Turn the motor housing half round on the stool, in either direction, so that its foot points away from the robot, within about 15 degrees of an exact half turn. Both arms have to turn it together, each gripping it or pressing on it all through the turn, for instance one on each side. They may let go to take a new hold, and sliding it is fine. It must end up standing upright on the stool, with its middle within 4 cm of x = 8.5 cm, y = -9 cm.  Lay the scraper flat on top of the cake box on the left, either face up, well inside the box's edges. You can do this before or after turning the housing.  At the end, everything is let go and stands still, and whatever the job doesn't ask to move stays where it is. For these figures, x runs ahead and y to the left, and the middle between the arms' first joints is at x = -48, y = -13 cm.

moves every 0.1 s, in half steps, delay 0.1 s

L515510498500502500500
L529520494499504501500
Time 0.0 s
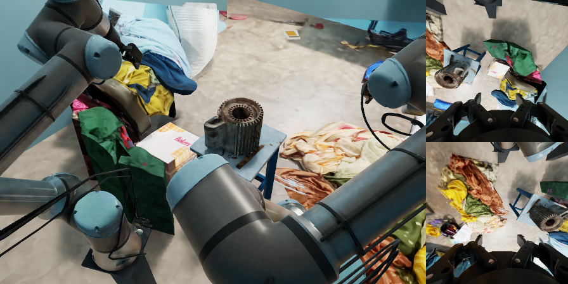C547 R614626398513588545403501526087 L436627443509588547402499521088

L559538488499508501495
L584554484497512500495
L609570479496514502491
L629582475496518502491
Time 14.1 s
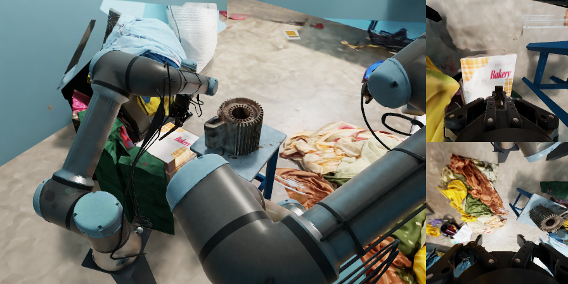C547 R614626398513588545403501526087 L457760518479594473578500438020

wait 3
L500516500
L500530503
L500560503
L500588503
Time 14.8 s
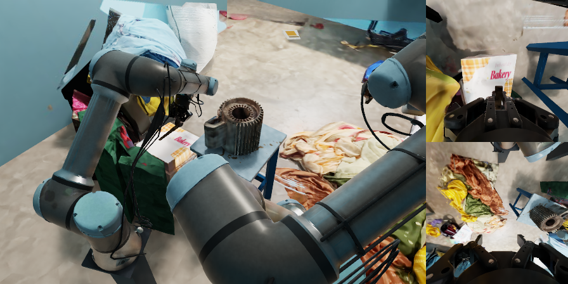C547 R614626398513588545403501526087 L457760518479594473578500438020

L500606503
L500618503
L500608503
L500596503
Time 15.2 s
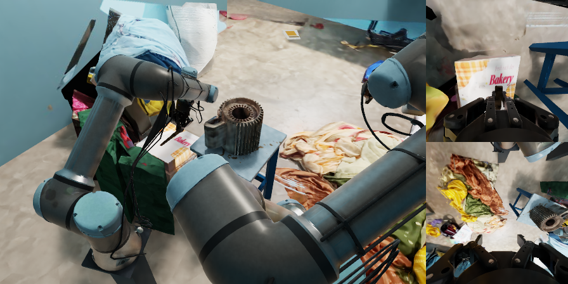C547 R614626398513588545403501526087 L457772519479594473578500438020

L499578501
L500564500
L500556500
L499550499
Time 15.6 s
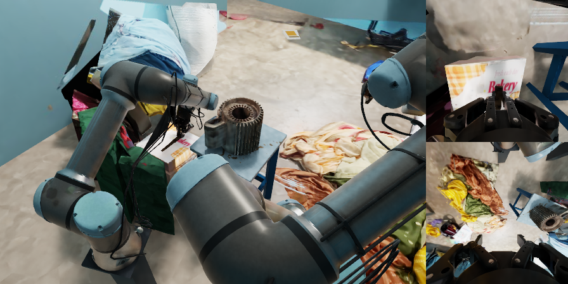C547 R614626398513588545403501526087 L458781519479594473578500438020

L499538499500502500517
L499528499500502500517
L499518499500502500517
L499510499500502500517
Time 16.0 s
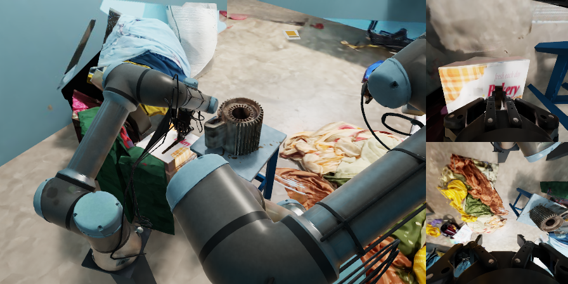C547 R614626398513588545403501526087 L458786519479594473578500438022

L500508500499500501512
L499506499
L499506499
L500506497
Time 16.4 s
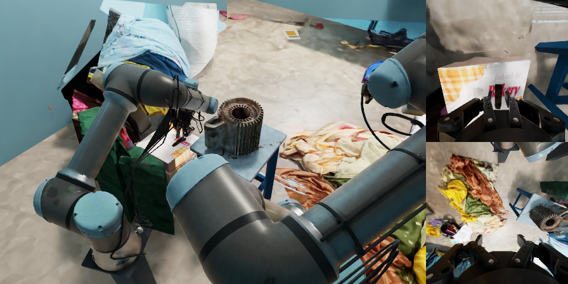C547 R614626398513588545403501526087 L457786519479594473578500438037

L500506497
L500504497
L500504497
L499504499
L499504499
L499504499
L499504499
L499504499
L499504499
L499504499
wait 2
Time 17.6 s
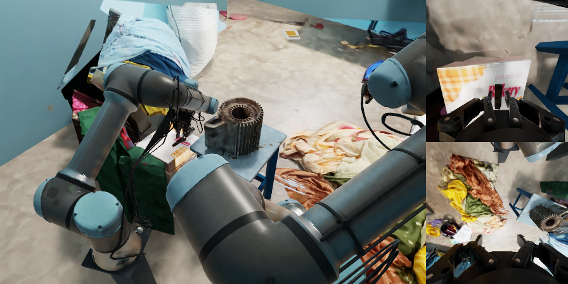C547 R614626398513588545403501526087 L457787519478594473578500438036

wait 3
R493504505500496500500 L500480500
R488506508500492500500 L500460500
R477512517500486500495 L501422499501498499500
R467518525500480500495 L501390499501494499500
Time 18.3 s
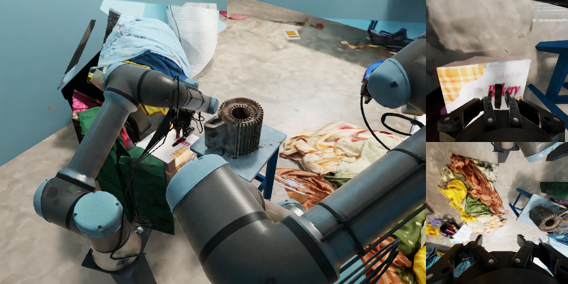C547 R614626399512588545403501525087 L457785519478594472578500438036

R454524534500472500490 L504370496504478498500
R444530541500466500490 L505360491504462498500
R435534546500460500489 L506356490506448500495
R431538551500456500490 L506356487506438500495
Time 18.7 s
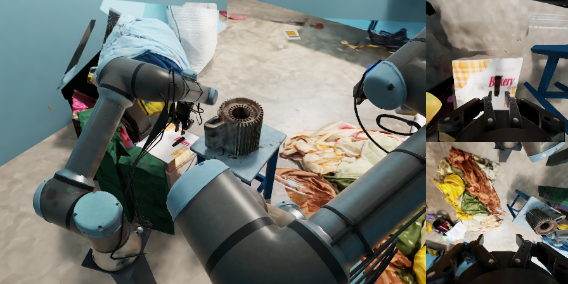C547 R609629402507588546401501514081 L458771518481594472583500444036

R427538552500454500488 L508356485506434500493
R427540552500454500490 L506356484507432498490
R424540553500452500488 L507360483507432498495
R424540553500452500489 L509362481507432498500
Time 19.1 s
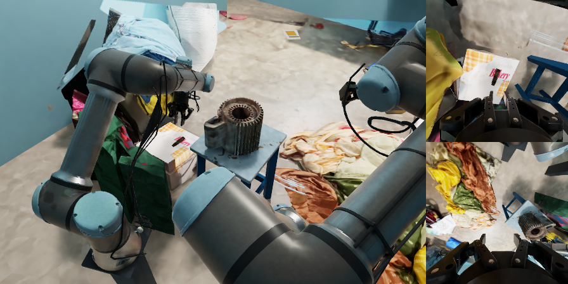C547 R600633408499588547400501496071 L458755517488595470594501467031

R424540553500452500489 L513366477507432498495
R424540553500452500490 L517370472507432498500
R424540553500454500488 L521374465507432498500
R422540554500454500490 L526378459507432498495
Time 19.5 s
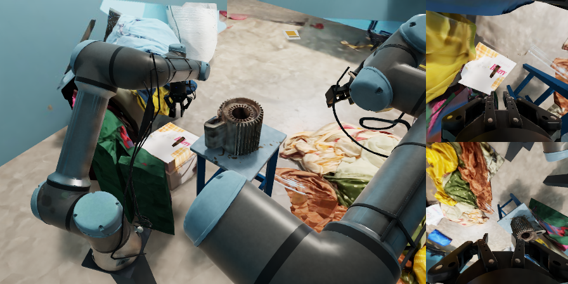C547 R591638414489588546403501476060 L460739514497596471600501495026

R422540554500454500488 L530380452505430497495
R422540554500454500490 L534384447507430498500
R424540553500452500488 L540386440505430497493
R424540553500452500490 L546390434507432498495
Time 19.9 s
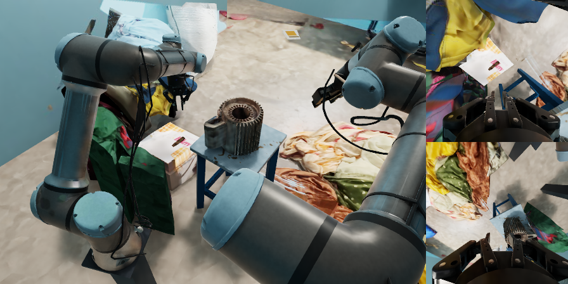C547 R582643421481588543409501458050 L463725509506596474597500524022

R424538553500452500488 L552392426507432498495
R424538553500452500490 L555396420507432498495
R424538553500454500489 L557400414507432498495
R424540553500454500490 L561402410505432497500
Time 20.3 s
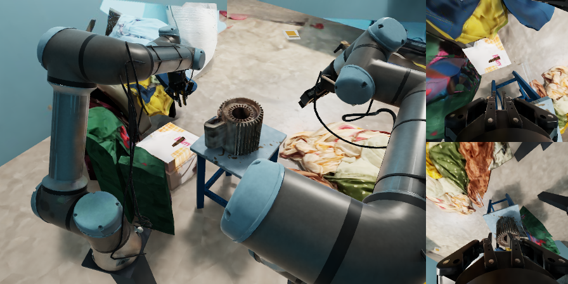C547 R573648427473588538419500441040 L468712500513597480587499550017

R424540553500454500488 L561406407505432497495
R425540554500452500490 L563408406505432497500
R421540556500452500488 L563410406507432498500
R420542557500452500489 L563412406507432498500
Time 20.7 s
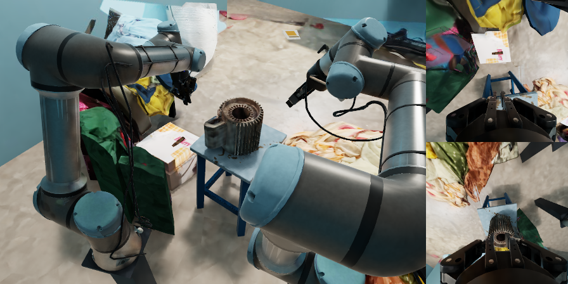C547 R564653433466588532432500426030 L476701490518597487569497572013

R416544559500452500489 L564412404507432498495
R414546560500454500490 L563412406507432498500
R414548560500454500488 L564416404507432498493
R414548560500454500490 L564420404507432498490
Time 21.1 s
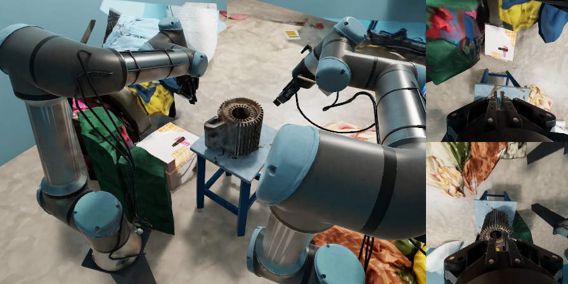C547 R554658440460589524448500414020 L483690478521598496546494589010

R417548557501454501488 L564430401505432497495
R421550556501452501489 L564438401505432497500
R424550553501452501488 L562450400505432497500
R428550551500452500490 L564458399507432498500
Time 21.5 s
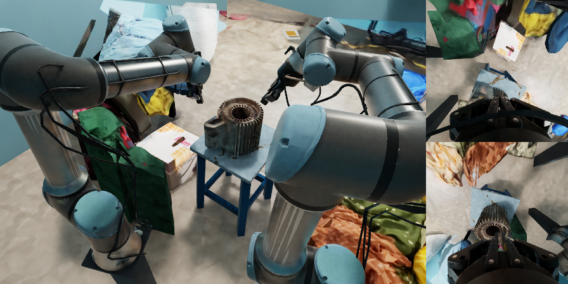C547 R544664447456588516466500406009 L491681467522598504519491598002

R432550546500452500493 L564470399507432498500
R435548543500454500495 L564480399507432498500
R440548540500454500500 L565494397507432498498
R444548539500454500500 L565504397507432498498
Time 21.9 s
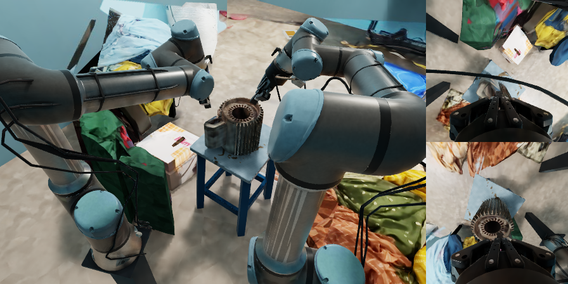C547 R536669452454588507485500401001 L499677455520597513491489599002

R452544533500458500500 L562514400507434498498
R459540528500462500500 L560522403507436498498
R466534523500468500500 L550524416505446497498
R471530520500474500500 L543524428505454497498
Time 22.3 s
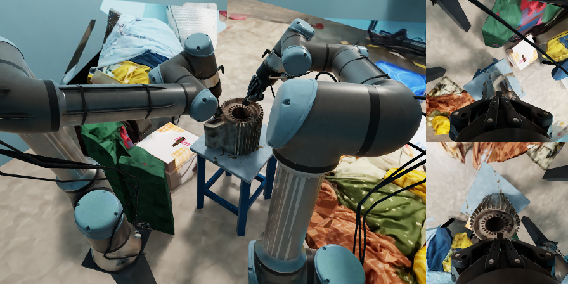C547 R530675456453588499503500400001 L506679443515597520464486592002

R480520514500482500500 L528518450504468498498
R488514508500490500500 L518512468501480499498
R493508505 L510506482501490499498
R496504502 L505502491
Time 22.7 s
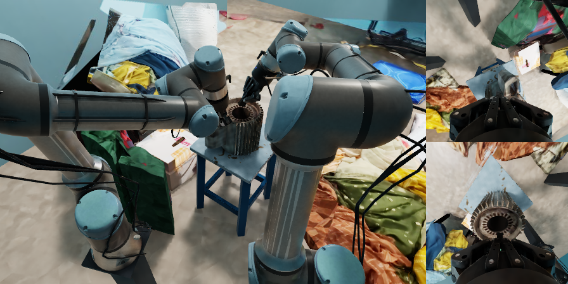C547 R528677458453588495511500401001 L510681436512596524450485585002

L501500496
hold
hold
hold
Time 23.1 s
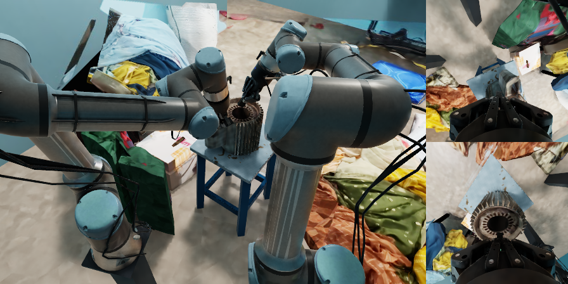C547 R527678458453588495512500401001 L511681435513596525449485585002

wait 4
R504514501 L504516501
R507528504 L507530501
R507546504 L507550501
R506562502 L504564501
R504568501 L503570500
R503572500 L501572501
